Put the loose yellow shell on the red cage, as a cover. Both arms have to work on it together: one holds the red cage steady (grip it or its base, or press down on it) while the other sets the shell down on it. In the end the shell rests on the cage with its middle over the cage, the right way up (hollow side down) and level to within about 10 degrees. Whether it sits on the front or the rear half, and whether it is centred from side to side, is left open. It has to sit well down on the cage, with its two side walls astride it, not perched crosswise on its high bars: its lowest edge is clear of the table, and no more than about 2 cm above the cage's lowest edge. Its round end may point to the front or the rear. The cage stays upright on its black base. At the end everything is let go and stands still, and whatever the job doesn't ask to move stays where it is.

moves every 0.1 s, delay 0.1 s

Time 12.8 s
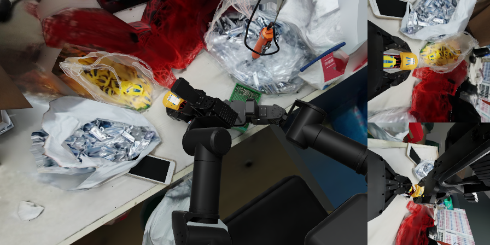C580 R508840318403523506506500600000e632788266 L492842327449580532554501584063e514779223

R502505499 L501509501e491495503
R502505499 L497506500
R502505499 L500505501
R502505499 L500507500
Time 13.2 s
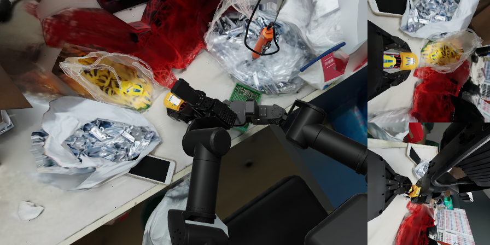C580 R508840318403523506506500600000e632788266 L493845327450580533554500584063e512778223

R502505499 L500506500
R502505499 L502506501e494495504
R502505499 L502507501e493494505
R502505499 L498504500
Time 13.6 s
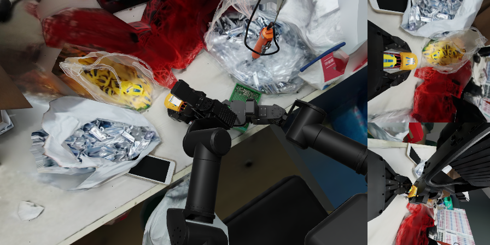C580 R508840318403523506506500600000e632788266 L493848327450580532554499584063e511777224

R502505499
R502505499
R502505499
R502505499
R502505499
R502505499
R502505499
R502505499
R502505499
R502505499
R502505499
R502505499
R502505499 L500499500500500500516
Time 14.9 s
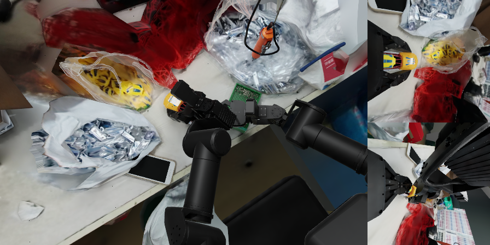C580 R508840318403523506506500600000e632788266 L493848327450580533555500584063e510777224

R502505499 L500499500500500500516
R502505499 L500487500500500500513
R502505499 L501475500500500500505
R507495499500501498525e516497505 L503461500503500504500e486498494
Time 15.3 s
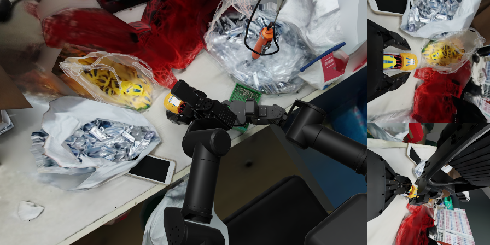C580 R508840318403523506506500600000e633788266 L493846326450580532554501584077e509777224

R512486499500501498525e527496505 L505453499506500509500e486500492
R524482497501499500540 L511456498507501511500
R530478497501499502533 L514463495507501510500
R522488500500500501523 L511481495504501505500
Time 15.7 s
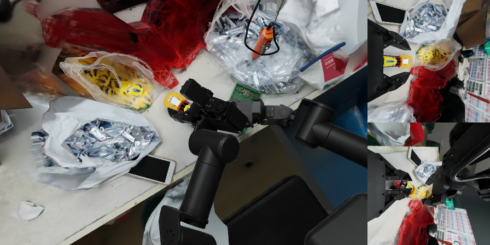C580 R515836317403525506507500600032e641787267 L494829326440571538554501584077e505777221

R507493500500500501510 L505495498
R498493500
R498494501
R498494501
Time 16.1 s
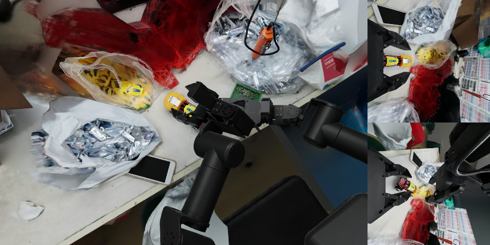C580 R519835316404526506507500600049e646786266 L496826325439569540555500584077e505777219

R499495501
R499496501
R500498501
hold
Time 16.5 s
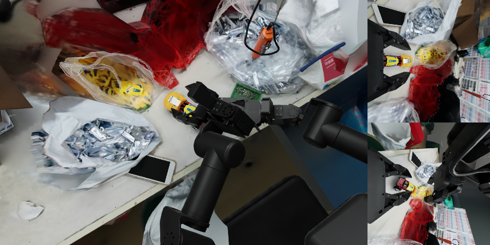C580 R518834316403525506507500600049e646786266 L496826325439569540555500584077e505777219

hold
hold
hold
hold
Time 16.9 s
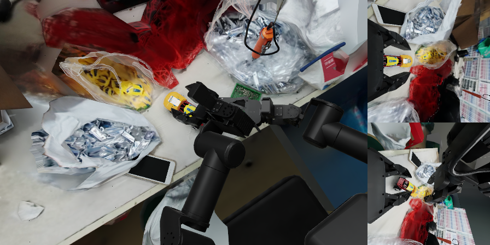C580 R518834316403524506507500600049e646786266 L496826325439569540555500584077e505778219

hold
hold
hold
hold
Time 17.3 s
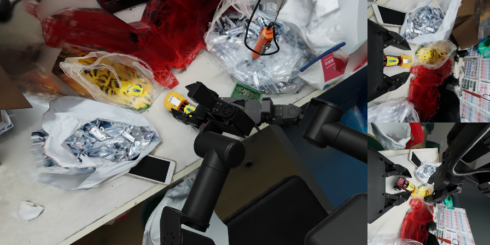C580 R518834317403524506507500600049e646786266 L496826325439569540555500584077e505778219

hold
hold
hold
hold
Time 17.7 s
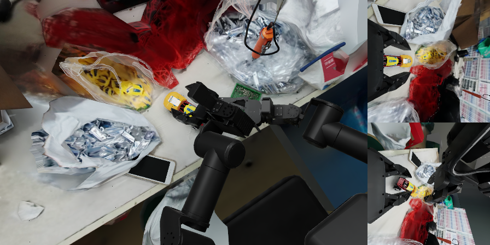C580 R518834317403524506507500600049e646786266 L496826325439569540555500584077e505778219

done
